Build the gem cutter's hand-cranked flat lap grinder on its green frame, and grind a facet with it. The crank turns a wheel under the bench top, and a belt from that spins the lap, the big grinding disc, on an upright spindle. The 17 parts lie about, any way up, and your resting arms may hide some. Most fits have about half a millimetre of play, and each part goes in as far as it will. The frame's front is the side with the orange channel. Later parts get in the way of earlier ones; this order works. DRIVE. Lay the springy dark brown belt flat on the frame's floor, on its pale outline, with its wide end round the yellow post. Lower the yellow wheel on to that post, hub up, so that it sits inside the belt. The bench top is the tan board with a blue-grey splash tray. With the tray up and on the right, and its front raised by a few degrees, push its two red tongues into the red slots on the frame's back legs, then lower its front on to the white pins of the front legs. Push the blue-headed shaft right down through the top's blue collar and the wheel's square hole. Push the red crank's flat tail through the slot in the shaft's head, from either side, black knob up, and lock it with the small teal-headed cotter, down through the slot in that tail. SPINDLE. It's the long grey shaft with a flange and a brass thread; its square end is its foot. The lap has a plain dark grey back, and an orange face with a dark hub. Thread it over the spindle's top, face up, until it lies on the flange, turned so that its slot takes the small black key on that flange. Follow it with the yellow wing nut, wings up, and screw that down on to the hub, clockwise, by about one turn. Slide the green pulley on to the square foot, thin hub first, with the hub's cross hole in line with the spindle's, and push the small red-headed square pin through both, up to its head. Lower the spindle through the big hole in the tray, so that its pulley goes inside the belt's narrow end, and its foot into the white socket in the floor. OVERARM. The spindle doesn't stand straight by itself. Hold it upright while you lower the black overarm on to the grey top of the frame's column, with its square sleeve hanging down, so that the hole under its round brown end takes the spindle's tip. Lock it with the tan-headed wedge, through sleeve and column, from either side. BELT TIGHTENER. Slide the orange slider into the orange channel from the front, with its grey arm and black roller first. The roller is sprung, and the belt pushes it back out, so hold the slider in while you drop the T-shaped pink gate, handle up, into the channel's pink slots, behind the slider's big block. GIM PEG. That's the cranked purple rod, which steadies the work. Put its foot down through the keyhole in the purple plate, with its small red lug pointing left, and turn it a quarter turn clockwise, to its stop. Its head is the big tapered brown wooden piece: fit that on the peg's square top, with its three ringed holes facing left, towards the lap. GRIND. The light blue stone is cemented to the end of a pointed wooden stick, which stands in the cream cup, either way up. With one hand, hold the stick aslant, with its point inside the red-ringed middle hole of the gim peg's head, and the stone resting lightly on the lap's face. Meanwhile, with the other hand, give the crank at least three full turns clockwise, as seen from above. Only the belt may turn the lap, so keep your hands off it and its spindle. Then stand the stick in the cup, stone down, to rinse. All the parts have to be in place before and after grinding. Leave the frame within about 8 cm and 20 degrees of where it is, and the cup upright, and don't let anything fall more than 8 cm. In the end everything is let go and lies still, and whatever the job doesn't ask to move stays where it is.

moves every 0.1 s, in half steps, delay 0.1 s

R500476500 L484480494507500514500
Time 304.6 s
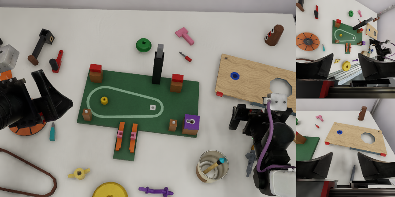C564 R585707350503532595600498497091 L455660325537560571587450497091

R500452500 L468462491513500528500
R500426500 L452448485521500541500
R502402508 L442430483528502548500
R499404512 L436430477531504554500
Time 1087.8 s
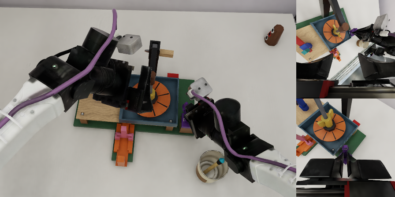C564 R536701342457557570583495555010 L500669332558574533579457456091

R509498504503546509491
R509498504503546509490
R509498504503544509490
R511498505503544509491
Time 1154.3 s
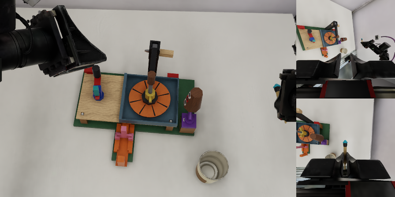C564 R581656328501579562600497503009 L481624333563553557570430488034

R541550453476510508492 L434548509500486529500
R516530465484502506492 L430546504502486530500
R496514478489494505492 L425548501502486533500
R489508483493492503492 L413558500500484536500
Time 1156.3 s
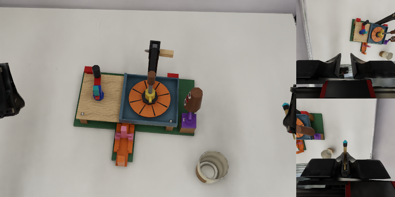C564 R587663321501586552600500497009 L435655323507577564599485507034

L457526481489494519500
L463522483491494518500
L468522486490494515500
L471522486491494513500
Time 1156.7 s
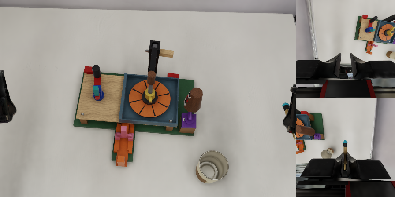C564 R587663321501586552600500497009 L430658321500579562599493508034

L473518487492494512500
L473518487492494512500
L474516488492494512500
L478514490492496509500
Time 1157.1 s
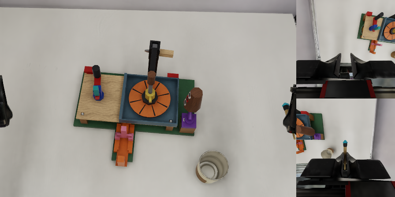C564 R587663321501586552600500497009 L428659319498579561600497508034

L482512495493496507500
L486510496494496506500
L488510497494496506500
L491510496494496506500
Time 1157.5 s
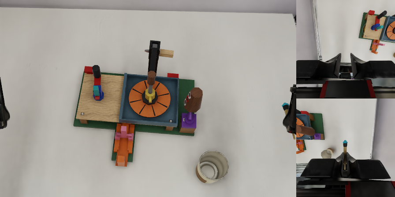C564 R587663321501586552600500497009 L426660319496580560600498508034

L489508498495496504500
L492508497495496504500
L495508497494496501500
L497508498
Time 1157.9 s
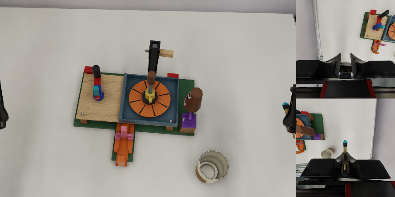C564 R587663322501585552600500497009 L425660318494580560600500510034

L500506500
L501504503
hold
hold
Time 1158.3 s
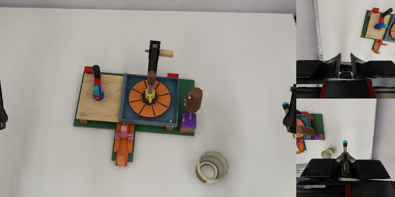C564 R587663322501585552600500497009 L425661318493581558599501510034

hold
hold
hold
hold
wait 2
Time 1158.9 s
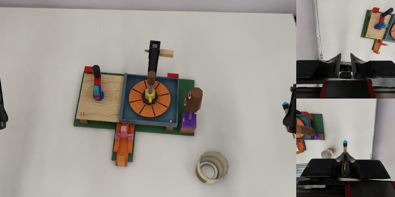C564 R587663322501585552600500497009 L425661318493581558599501511034

hold
hold
hold
R492520480501496491492 L500496500502500501540
R481538461501492484492 L499496502502500501540
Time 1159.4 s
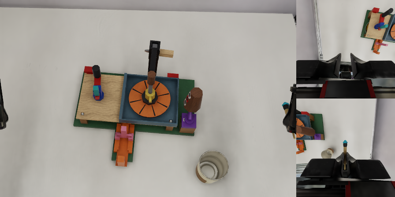C564 R587663322501585552600500498009 L425661318493581558599501511044

R475556445501490477492 L499496502502500501540
R481568449503488471492 L500496500502502501519
R493578464505488467492 L500496500502502501515
R500578478507490468492 L500496500502502501506
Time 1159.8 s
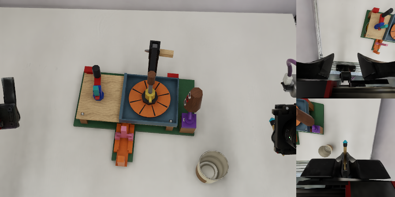C564 R581672312504584554599489510009 L425661318493581558599501511091

R499576490511486466492
R496572499514480464492
R487566508517472461492
R486558514517468461492
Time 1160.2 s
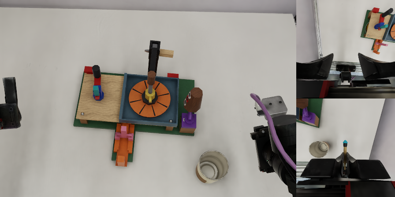C564 R578683309507581558595477520009 L425661318493581558599501511091

R482542524517466461492
R478532529517464461492
R472520532515462460492
R469514532512460460492
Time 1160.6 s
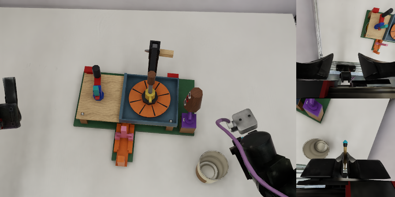C564 R573690311506576565585462537009 L425661318493581558599501511091

R462508535511460459492
R461506537506460458492
R453502538504458457492
R449496540503456459492
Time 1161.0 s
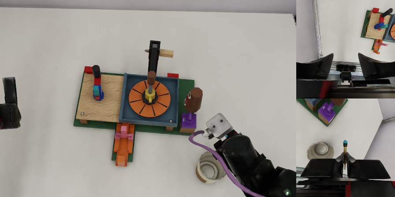C564 R565691315502573569568449553009 L425661318493581558599501510091

R440486544505456460492
R430470552506454463492
R421466558506454466492
R418468561503454466492
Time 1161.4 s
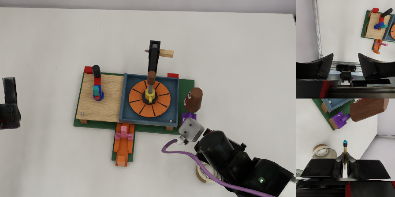C564 R554691322499574568541439568009 L425661318493581558599501510091

R441478545502466475492
R438484545499464476492
R433488547497462476492
R435492543496466478492
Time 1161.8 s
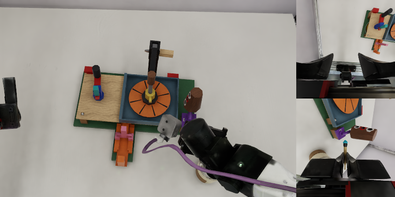C564 R545689328497574567522435573009 L425661318493581558599501510091

R429498549496464478492
R428502550494464477492
R433502549494466479492
R434508552494466479492
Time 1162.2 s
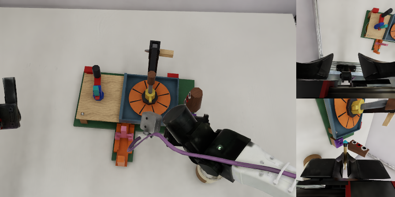C564 R536689335494576564506436577009 L425661318493581558599501510091

R443512546493468481492
R450514546492470483492
R455514542493474486492
R468512534494480487492
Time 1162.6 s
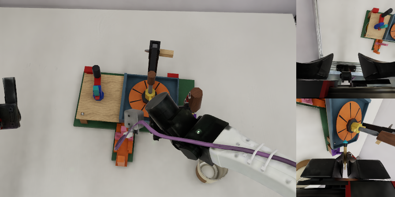C564 R526690341491579561490438578009 L425661318493581558599501510091

R482510531495484489492
R490510529495486489492
R496510528495486489492
R498512528495488489492
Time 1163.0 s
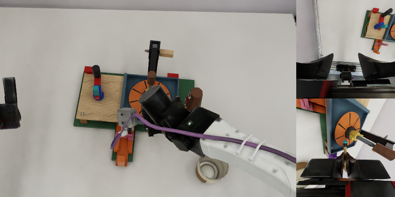C564 R522691344489580559482440578009 L425661318493581558599501510091

R497514527492488490492
R498514525492488490492
R498512525492488490492
R503514517494490491492
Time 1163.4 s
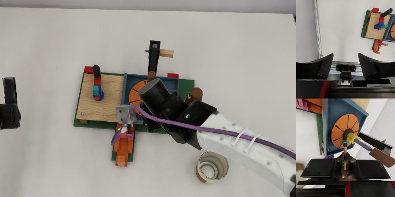C564 R521692348488581558477441577009 L425661318493581558599501510091

R506514509494494491492
R507514504493496493492
R508512503493498493492
R508512503493498493492
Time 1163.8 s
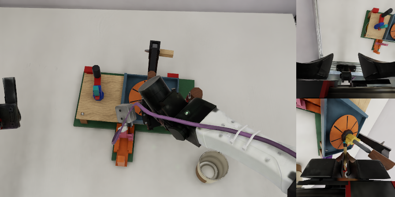C564 R520692349487581557475441577009 L425661318493581558599501510091

R509512504494498494492
R508512503494498494492
R507510500496500495492
R504508498
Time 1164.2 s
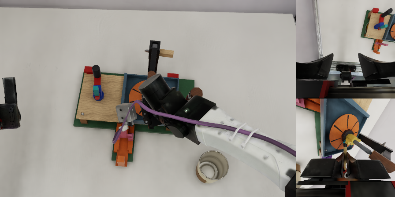C564 R521692350488582556473443578009 L425661318493581558599501510091

R504506498
R502506497
R502508497
R502506497
R502506497
R502506497
R504506498
R504506498
R502506497
R502506497
R502506497
R504506498
R502506497
R502506497
R502506497
R502506497
R508506498497500501492
R514508500498500503492
R516508498
R516508498
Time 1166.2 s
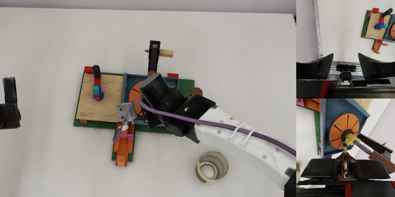C564 R521693350488582556473443578009 L425661318493581558599501510091

R513506499
R511506498
R511506498
R511506498
R511506498
R511506498
R512506496
R516508498497502501492
R519510501497504498492
R519510501
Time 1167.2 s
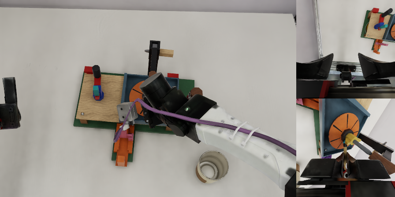C564 R522693350488582556473443578009 L425661318493581558599501510091

R517508499
R514508497
R514510497
R514508497
R514508497
R512508496
R512508496
R509508494
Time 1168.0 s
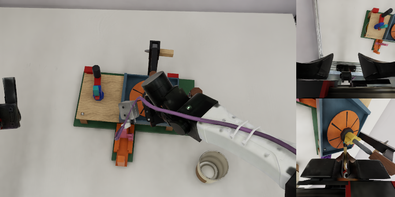C564 R523693351489582556474443578009 L425661318493581558599501510091

R509508494
R507508493
R506508492497502501492
R502508489496502502492
R502508489
R502508489
R502508489
R502508489
R504508491
R504508491
R504508491
R504508491
R503508488
R502508487
R503508488
R503508488
R503508488
R503508488
R503508488
R503508488
R503508488
R503508488
R502508487
R503508485494502501492
R503508485494502501492
R502508487
R502508487
R502508487
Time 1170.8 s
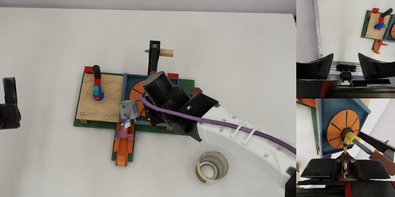C564 R523693351489582556475443579009 L425661318493581558599501510091

R502508487
R502508487
R502508487
R502508487
R508506488
R514504490497502501492
R518504488
R521504487
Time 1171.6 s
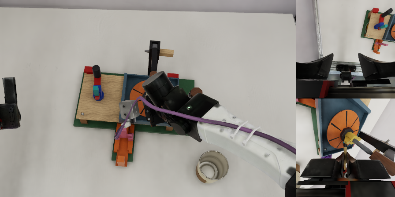C564 R523693351489582556476443579009 L425661318493581558599501510091

R519504486
R515502488
R512502489495500497492
R508498491
